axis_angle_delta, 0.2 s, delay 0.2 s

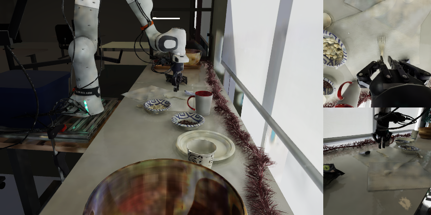R 457 207 62, 0 -3 -100, 30 95 -3, 24. Camera 509 -1140 477, -10 92 -37, 99 10 0

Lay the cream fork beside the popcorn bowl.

position: 0.6 -1.1 0.7; rotation: 0.95 -0.14 0.27 1.8
